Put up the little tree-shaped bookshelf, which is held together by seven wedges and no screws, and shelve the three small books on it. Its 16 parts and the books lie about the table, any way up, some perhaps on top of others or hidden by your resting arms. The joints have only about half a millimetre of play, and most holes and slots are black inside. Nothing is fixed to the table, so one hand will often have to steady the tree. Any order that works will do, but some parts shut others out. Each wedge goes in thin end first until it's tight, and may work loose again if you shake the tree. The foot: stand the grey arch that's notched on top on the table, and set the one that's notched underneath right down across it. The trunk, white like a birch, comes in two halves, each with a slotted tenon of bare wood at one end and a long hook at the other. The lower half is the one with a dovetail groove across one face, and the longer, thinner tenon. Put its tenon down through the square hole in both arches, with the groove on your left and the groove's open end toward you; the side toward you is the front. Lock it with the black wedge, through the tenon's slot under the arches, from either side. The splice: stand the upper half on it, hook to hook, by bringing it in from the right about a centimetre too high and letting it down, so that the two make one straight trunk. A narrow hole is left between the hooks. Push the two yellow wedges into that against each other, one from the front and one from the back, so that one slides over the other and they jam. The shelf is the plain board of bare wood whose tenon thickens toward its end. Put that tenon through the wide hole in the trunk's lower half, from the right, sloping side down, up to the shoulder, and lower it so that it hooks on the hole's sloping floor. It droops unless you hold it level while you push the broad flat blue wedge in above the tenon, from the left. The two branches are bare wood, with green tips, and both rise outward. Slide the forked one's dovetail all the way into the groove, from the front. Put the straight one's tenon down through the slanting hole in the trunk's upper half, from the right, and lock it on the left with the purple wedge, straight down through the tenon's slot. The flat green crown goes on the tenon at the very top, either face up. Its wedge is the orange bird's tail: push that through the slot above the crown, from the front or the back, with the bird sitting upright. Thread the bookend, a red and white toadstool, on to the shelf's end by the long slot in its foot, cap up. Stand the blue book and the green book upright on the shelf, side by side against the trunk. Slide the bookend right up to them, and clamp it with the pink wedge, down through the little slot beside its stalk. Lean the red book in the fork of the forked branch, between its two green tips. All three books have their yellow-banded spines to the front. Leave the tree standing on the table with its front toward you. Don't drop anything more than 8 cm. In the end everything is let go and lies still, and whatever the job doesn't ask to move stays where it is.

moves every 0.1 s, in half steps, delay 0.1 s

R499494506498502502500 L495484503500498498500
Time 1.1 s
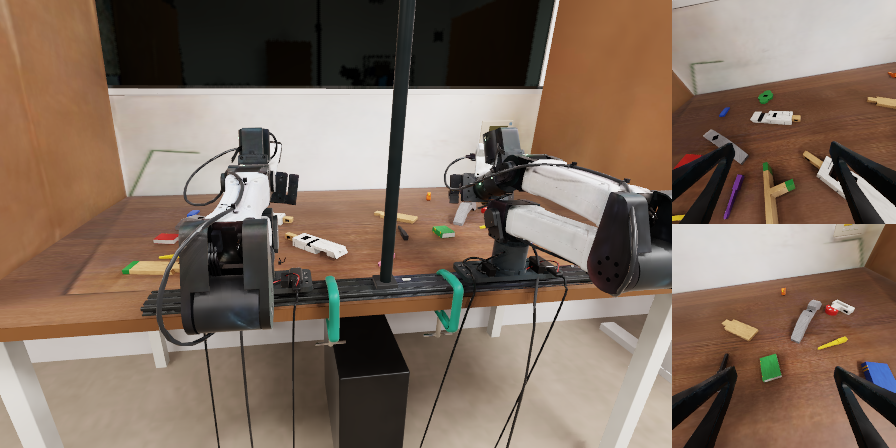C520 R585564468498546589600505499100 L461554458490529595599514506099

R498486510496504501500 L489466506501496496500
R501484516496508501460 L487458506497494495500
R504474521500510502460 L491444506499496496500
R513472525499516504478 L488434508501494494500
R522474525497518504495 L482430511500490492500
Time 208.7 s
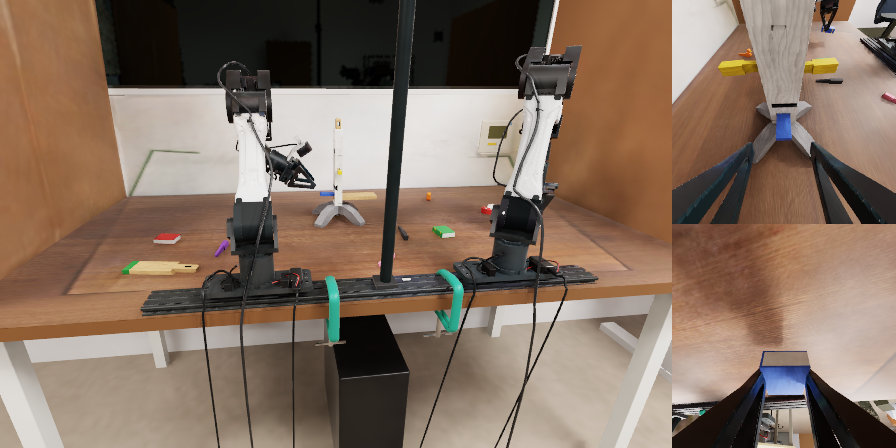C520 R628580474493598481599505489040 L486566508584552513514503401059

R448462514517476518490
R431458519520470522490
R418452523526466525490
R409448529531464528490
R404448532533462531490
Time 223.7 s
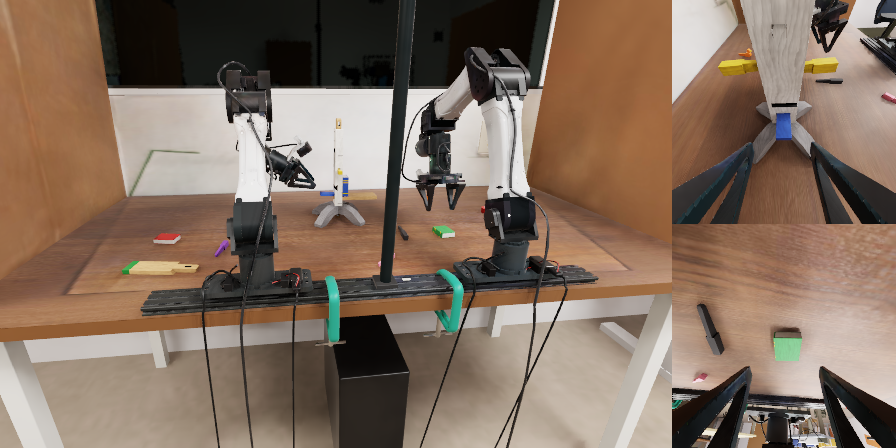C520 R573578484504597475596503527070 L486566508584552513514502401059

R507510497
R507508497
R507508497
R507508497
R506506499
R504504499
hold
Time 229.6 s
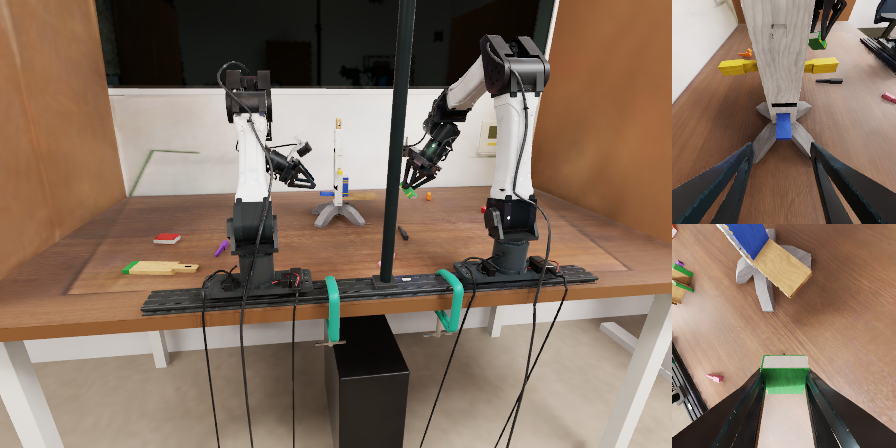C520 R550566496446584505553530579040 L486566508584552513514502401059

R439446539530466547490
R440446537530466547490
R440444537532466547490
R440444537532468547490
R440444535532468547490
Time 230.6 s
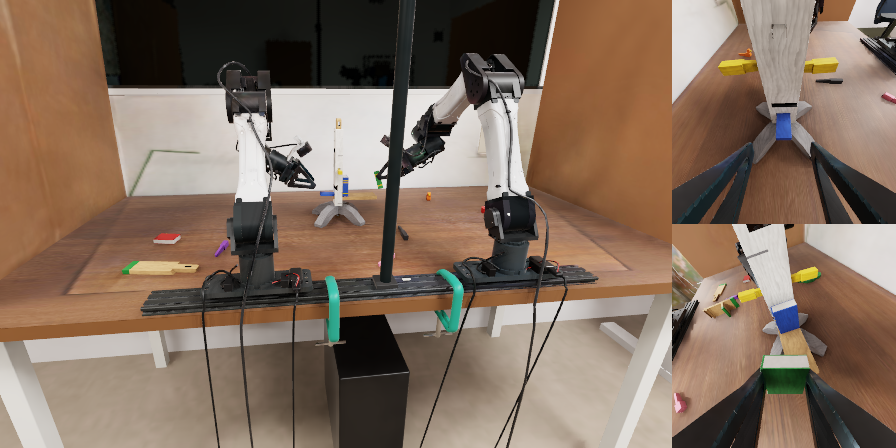C520 R530562510413550499509517598040 L486566508584552513514502401059

R438464512528468546490
R454464507521474537490
R463470501517480528490
R469470504516486523490
R471476503512488521490
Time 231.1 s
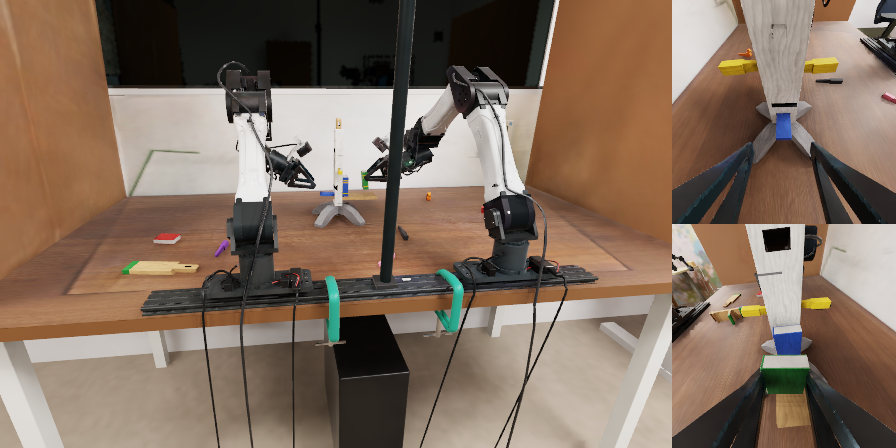C520 R521562512406534491492505600040 L486566508584552513514502401059

R474482499507490518490
R478488498503492515490
R481490494500492512490
R483494491498492512490
R483496493498492512490
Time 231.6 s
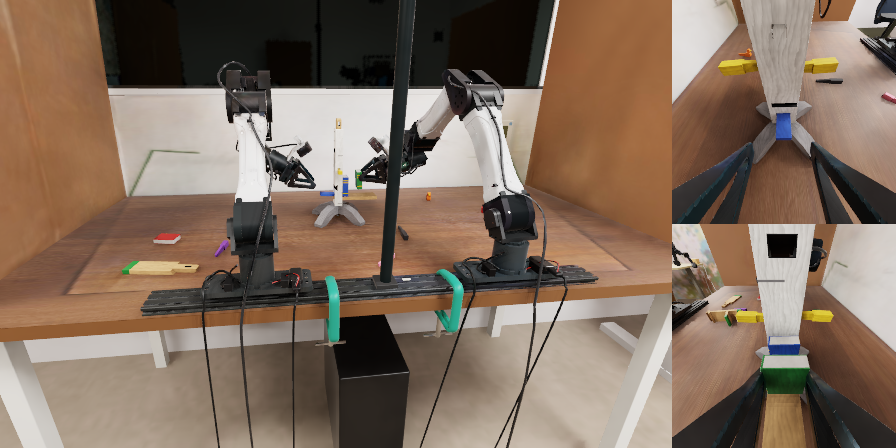C520 R517563513405530490488497599040 L486566508584552513514502401059

R485492493498494512490
R491490492496494509490
R496488489494494509490
R496488489495494507490
R496488491497496507490
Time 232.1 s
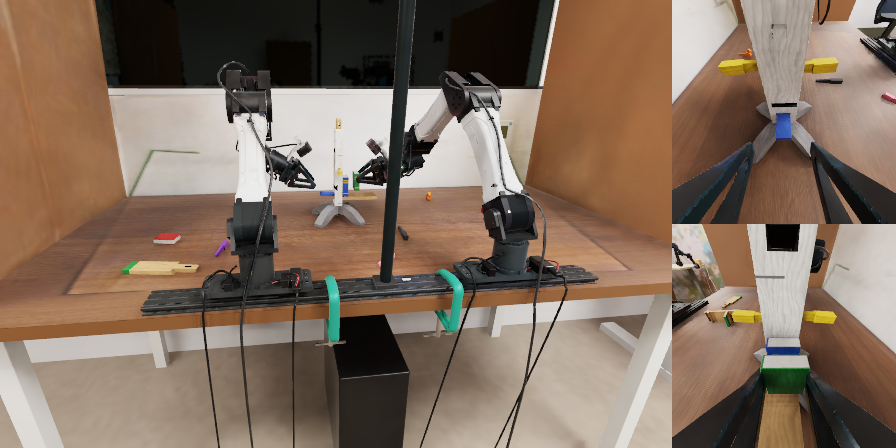C520 R515564513405528489487496599040 L486566508584552513514502401059

R497486493497496507490
R497488493497496507490
R499492496497496506490
R498496498
hold
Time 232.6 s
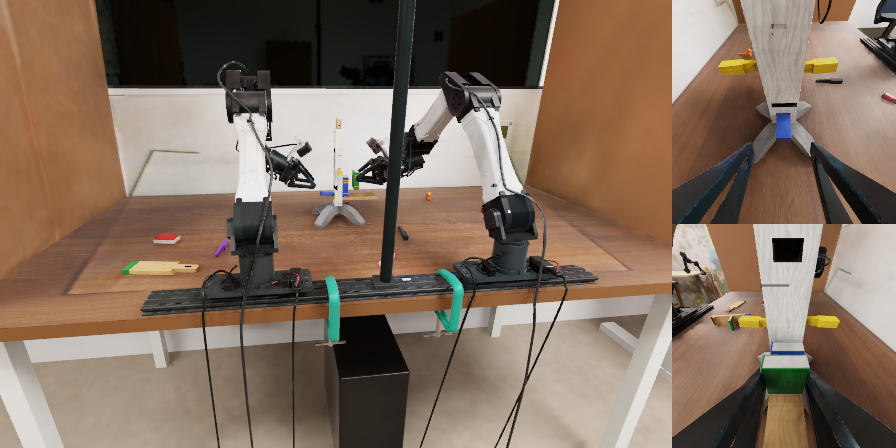C520 R515563512404525486486499599040 L486566508584552513514502401059

R499496504
R499494504
R499494504
R499494504
R499496504
hold
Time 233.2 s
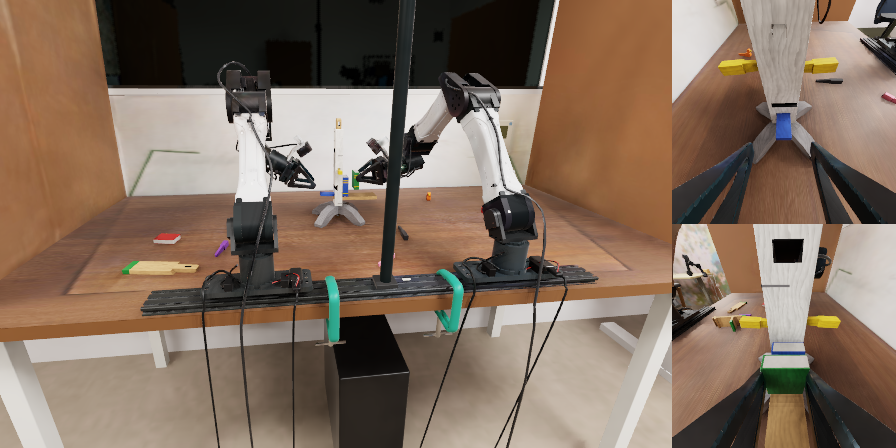C520 R515562512404524486485499599040 L486566508584552513514502401059

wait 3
R496506501
R492512500500502498490
R490516500
R494520497
R495528495493504497490
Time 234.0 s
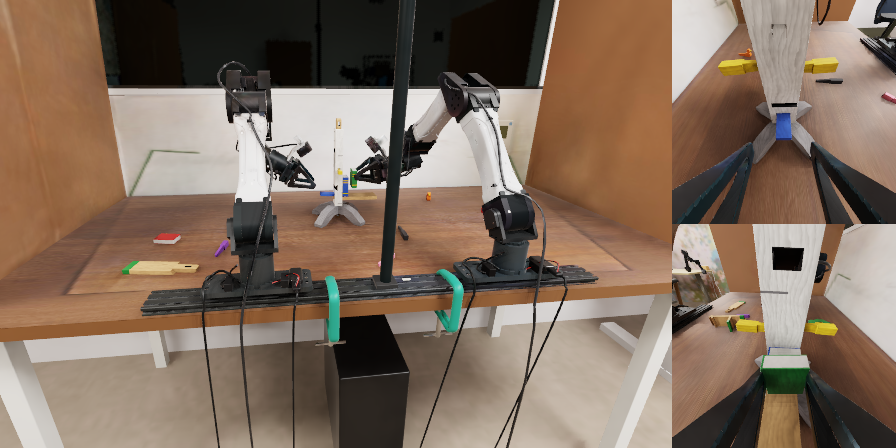C520 R513561513404523486485494599040 L486566508584552513514502401059

R495532495493504497490
R494538491489506496490
R496538489487504495490
R500532488485504495490
R504528491489504494490
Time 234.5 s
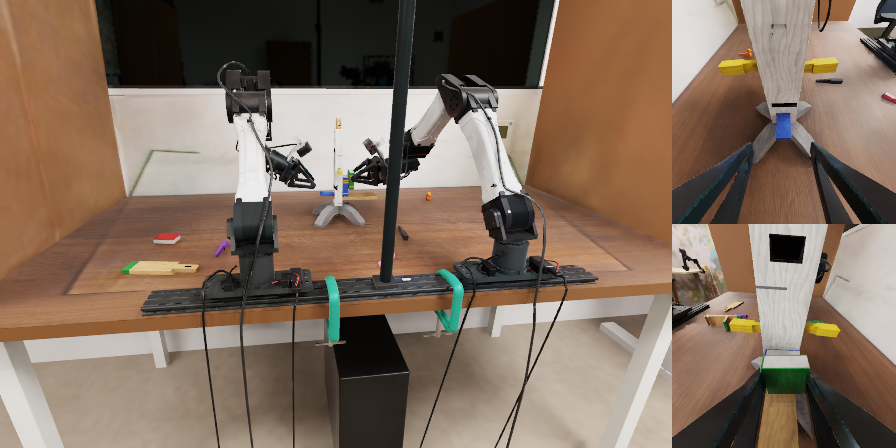C520 R511563513403522487485493599040 L486566508584552513514502401059

R503524493491504494490
R503522493493504495490
R503522493493504497490
R503516494494502497490
R503508496
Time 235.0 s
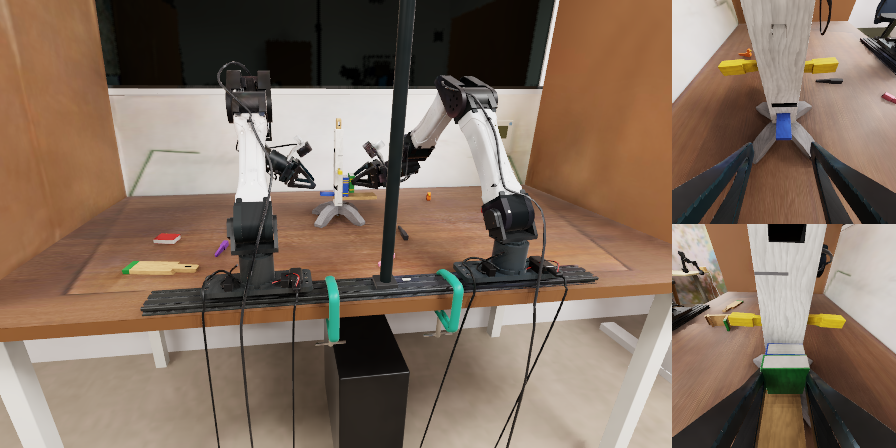C520 R511565512403523488486496599040 L486566508584552513514502401059

R500504498
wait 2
R498504498
R499506496498498502490
R497508495
R497508495
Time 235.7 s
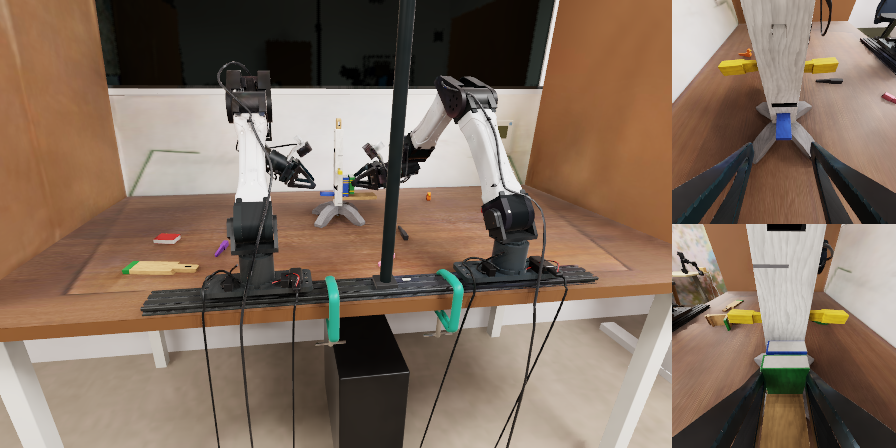C520 R511566512404524488487498599040 L486566508584552513514502401059

R496504497
hold
hold
hold
hold
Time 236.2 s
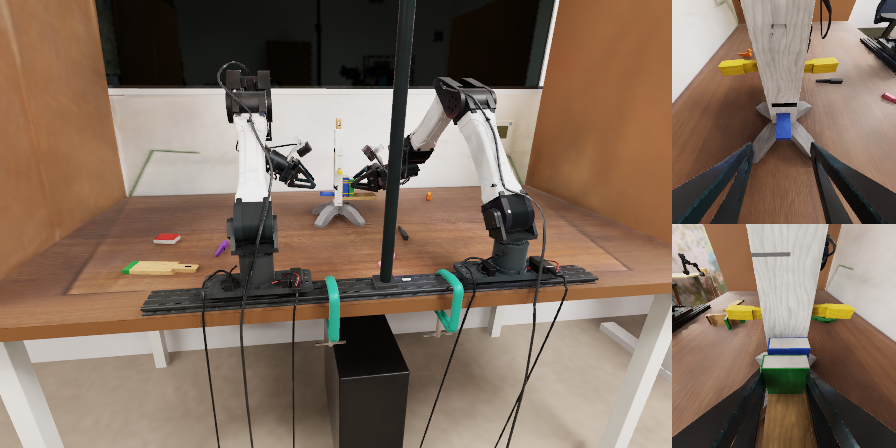C520 R511567512404524487486499599040 L486566508584552513514502401059

hold
hold
hold
R500498498498498502538
R500498498498500502538
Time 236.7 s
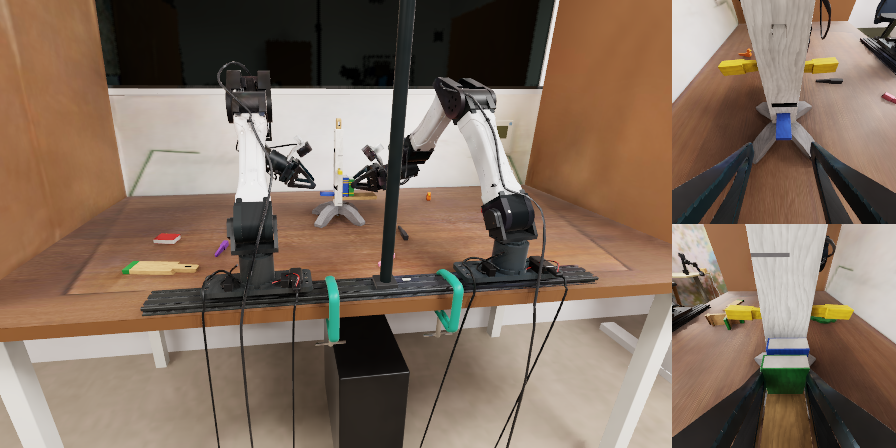C520 R511567512404523487486499599048 L486566508584552513514502401059

R500498500500500502521
hold
hold
hold
R521486506502502500500 L494508499501500484508
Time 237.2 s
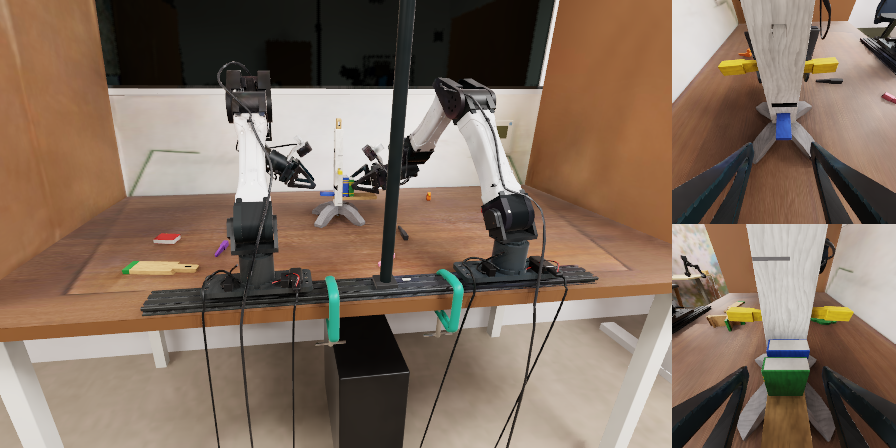C520 R511567512403522487486499599076 L486566508584552513514502401059

R544472517506504501500 L488514500502500470508
R560456526512504502500 L486528499504500458500
R571436542523506507500 L485534505509498455500
R558436546531512506520 L520524512515500464500
R544450533527516505520 L553512519518502473500
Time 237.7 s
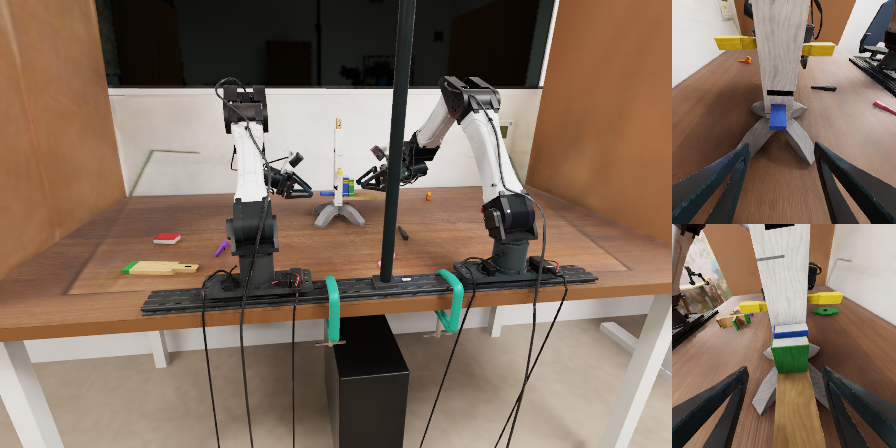C520 R519567512404523487488507599082 L484573507592537512515495401067

R531460516516514501509 L560500514512502480500
R535470507502520498500 L551498498497502483500
R542478512501526496500 L528494493490500488500
R560478516493538495500 L509490496493498493500
R569476522491548494500 L502490498495498493500
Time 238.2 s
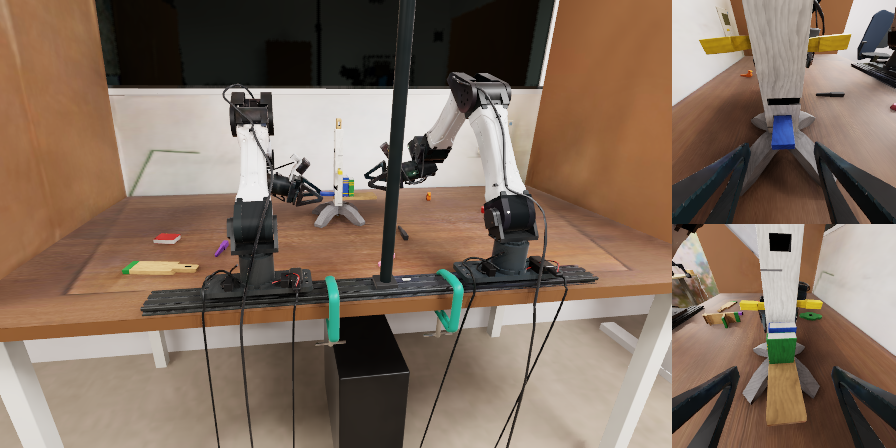C520 R524565513402521498497496600096 L491575509595528513513502401067

R575476523487554495500 L503492496497498495500
R577480523483558495500 L502492498
R575490523480560496500 L503494496
R573494524482560497500 L502492500
R573498524482560497500 L502490500
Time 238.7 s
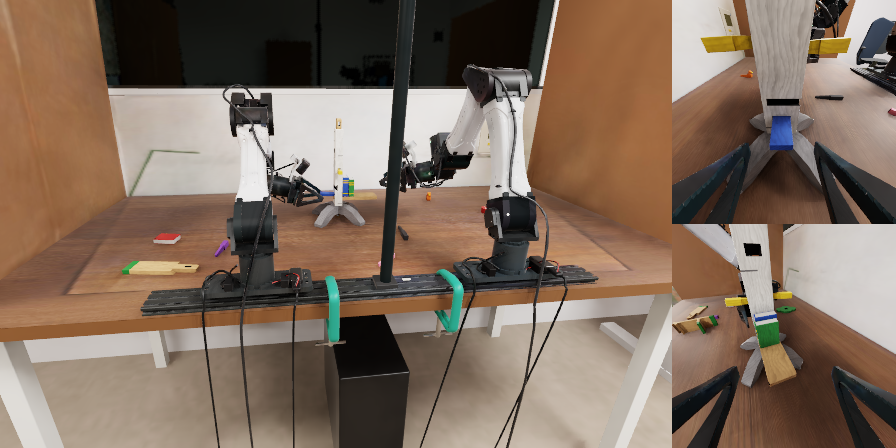C520 R536565514406523526527501596096 L492575509596526513514499401067

R574498527484560497500 L500492502
R576498527489560496500 L500492500
R578498527491562496500 L500492502
R580494528493562495500 L500492502
R584490531495564495500 L500494502
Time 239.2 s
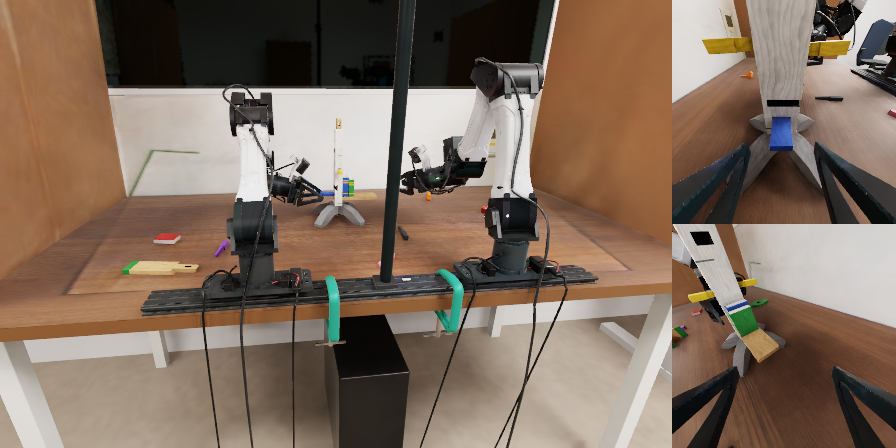C520 R547569514419529550555510583096 L492574509596526514514499401067

R590484532497564493500
R592486530497566493500
R594486529499566494500
R595486527501566494500
R593486524499566494500
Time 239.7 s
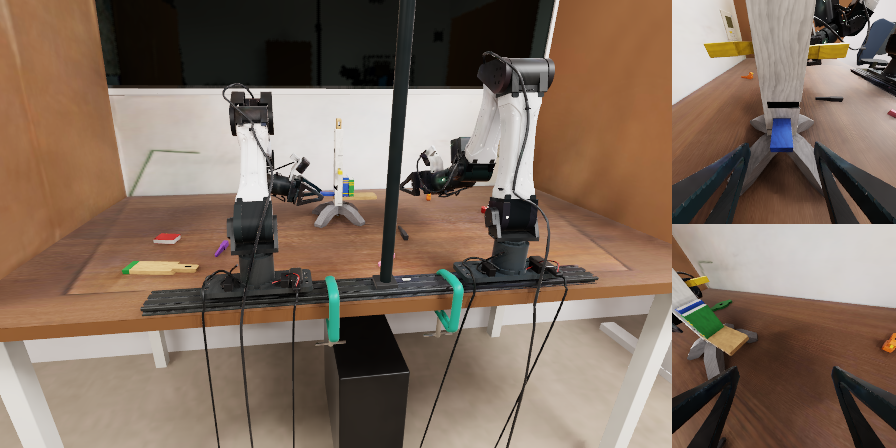C520 R558571515440536572579513560096 L492574509596526514514499401067

R591486524499564494500
R593484522501566494500
R594486518501566494500
R597486517501566494500
R597482517502566492500
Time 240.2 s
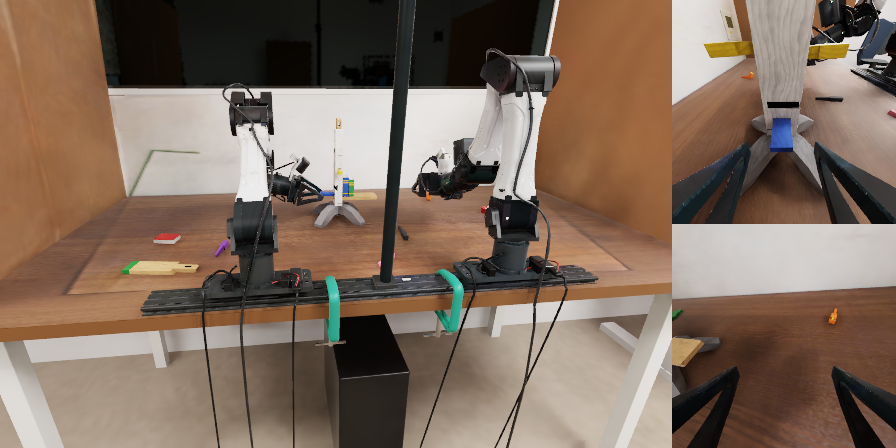C520 R571574516468542585595513529096 L492574509596526514514499401067

R595484514502566492500
R594486508502566492500
R593488506499564494500
R591490505499564494500
R590486507502564492500
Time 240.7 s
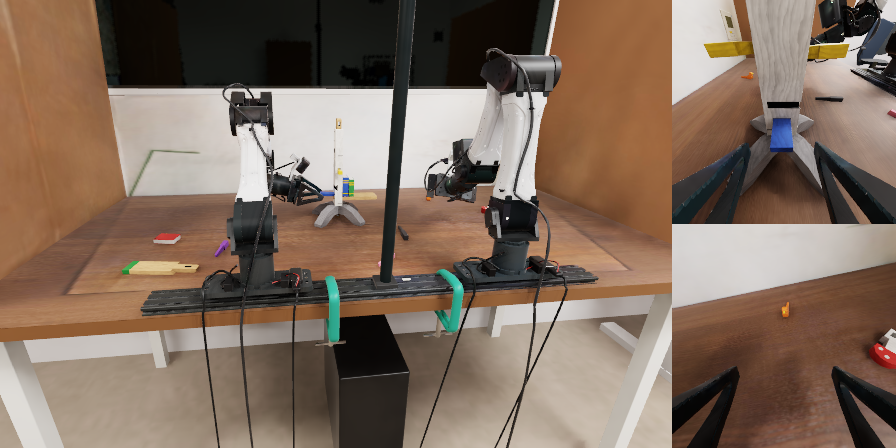C520 R585576517500547588599510494096 L492574509596526514514499401067

R589482511503564493500
R593484514503566493500
R597486513502566492500
R595484512504566491500
R595482512504566491500
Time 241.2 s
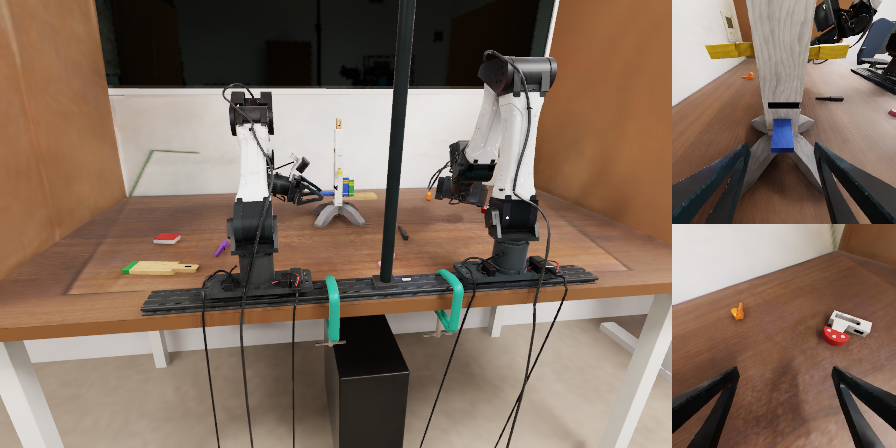C520 R598580517530552580592506461096 L492574509596526514514500401067

R596484510504566489500
R596484510506566489500
R598484511506568489500
R598484511506566489500
R580476509510552490500
